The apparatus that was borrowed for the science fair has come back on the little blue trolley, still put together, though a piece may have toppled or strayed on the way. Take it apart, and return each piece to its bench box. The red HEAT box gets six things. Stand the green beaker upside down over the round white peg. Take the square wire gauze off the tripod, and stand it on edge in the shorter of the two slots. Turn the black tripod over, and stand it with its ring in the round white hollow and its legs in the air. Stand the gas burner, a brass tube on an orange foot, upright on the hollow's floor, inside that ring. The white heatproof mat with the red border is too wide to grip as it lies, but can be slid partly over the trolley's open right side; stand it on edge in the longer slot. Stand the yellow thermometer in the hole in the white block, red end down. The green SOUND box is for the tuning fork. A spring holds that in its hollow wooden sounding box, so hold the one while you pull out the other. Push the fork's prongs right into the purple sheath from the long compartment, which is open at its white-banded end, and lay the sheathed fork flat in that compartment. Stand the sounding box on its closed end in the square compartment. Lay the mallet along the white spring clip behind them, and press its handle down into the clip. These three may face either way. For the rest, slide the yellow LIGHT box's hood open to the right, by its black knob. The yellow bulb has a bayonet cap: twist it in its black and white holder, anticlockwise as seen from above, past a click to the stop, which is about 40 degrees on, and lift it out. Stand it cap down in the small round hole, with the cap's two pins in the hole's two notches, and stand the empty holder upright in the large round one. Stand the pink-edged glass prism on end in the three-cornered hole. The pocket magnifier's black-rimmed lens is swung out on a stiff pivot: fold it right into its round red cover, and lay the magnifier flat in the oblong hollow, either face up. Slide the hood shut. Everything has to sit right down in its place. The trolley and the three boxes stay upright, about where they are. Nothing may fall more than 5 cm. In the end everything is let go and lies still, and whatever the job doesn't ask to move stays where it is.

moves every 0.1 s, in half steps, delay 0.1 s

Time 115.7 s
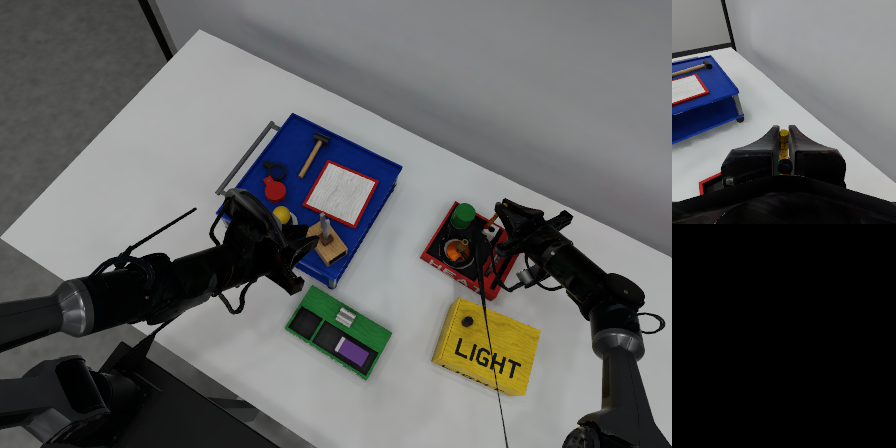C567 R574673336454533583588504547007 L488649312571549551435517574018

R518496503502504496494 L434494522497484511500
R515492503502504496494 L422490529498480513500
R515494503 L444496519499486510500
R515494503 L455528494489494518500
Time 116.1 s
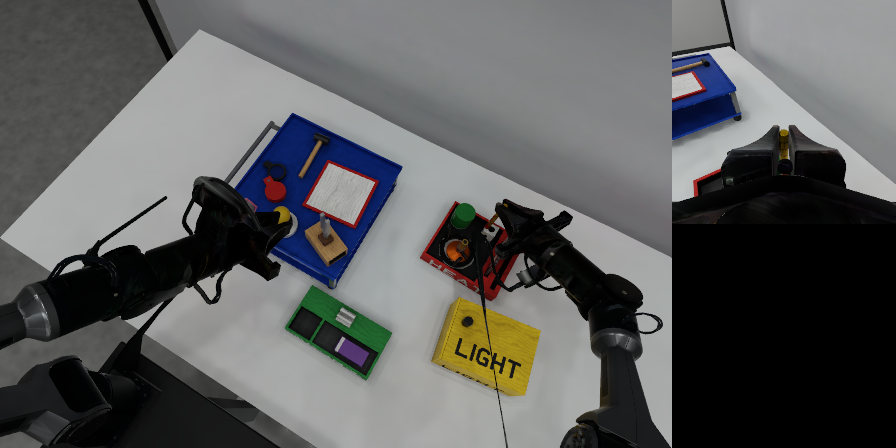C567 R574674336455532583588503547007 L477646317563552557427514567018

R513494502 L460558475479498524500
R508496502 L465562472477500525500
R504496502 L449536488483494522500
R501496502 L434508506487488517500
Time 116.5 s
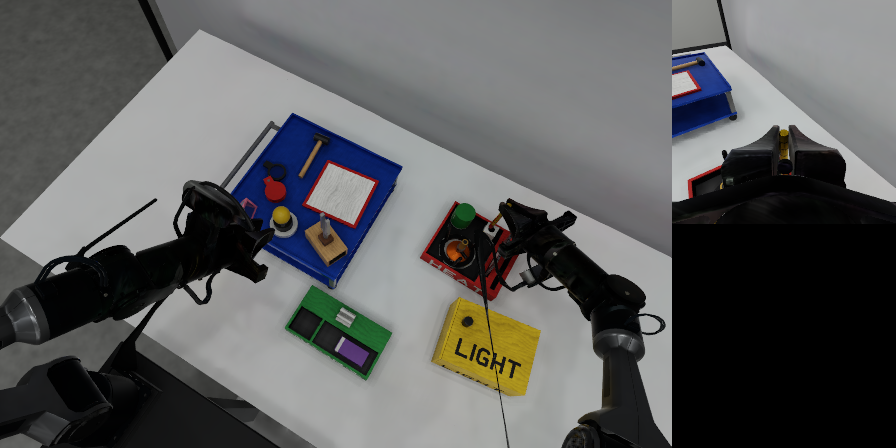C567 R576674337456532584589501546007 L471652315555563555424511564018

L423492519490482515500
L421482523491480512500
L420476526491478512500
L421476523492478514500
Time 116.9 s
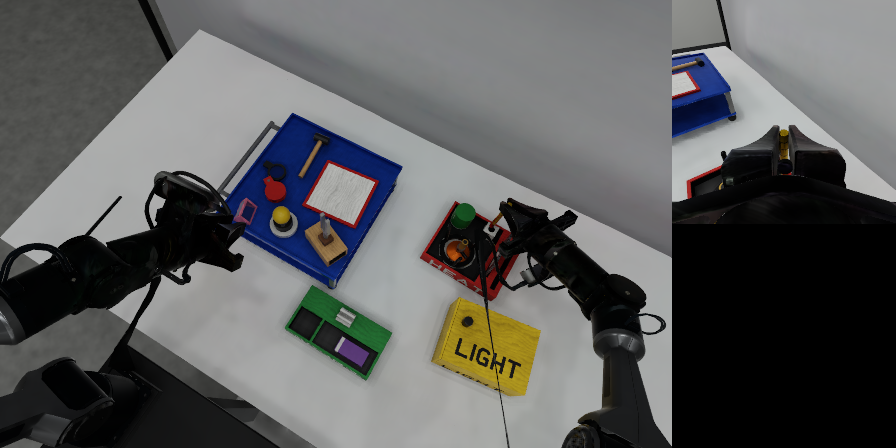C567 R576674337457532584589501546007 L458651318544570557416509554018

L421476519489476513500
L419476515486476513500
L419478512486476513500
L420476510486476513500
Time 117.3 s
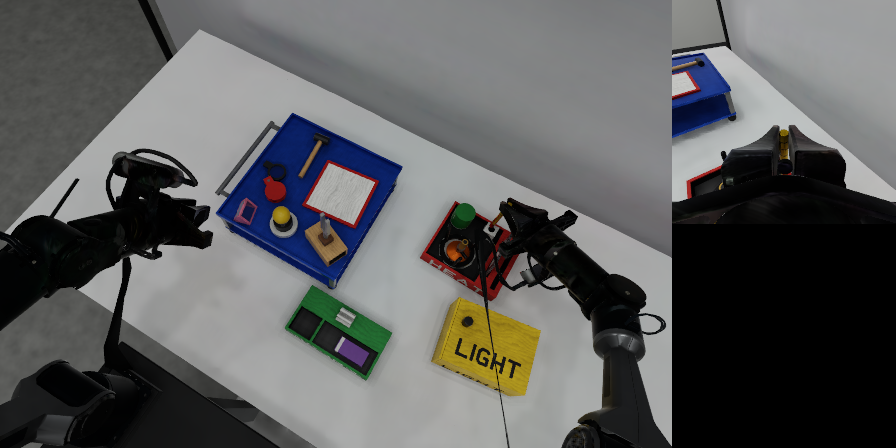C567 R576674337457532584589501546007 L445646322531575558409506541018

L421472507485476511500
L425472507487478510500
L445480502491486508500
L456484500492490507500
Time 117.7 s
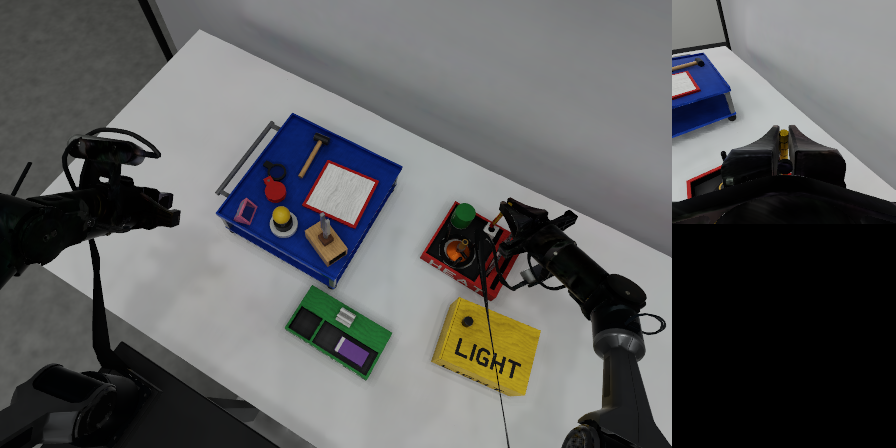C567 R576674337457532584589501546007 L433642324519581556404505527018

L460484498492490507500
L464482498493490504500
L468484498493492504500
L475488496493494504500
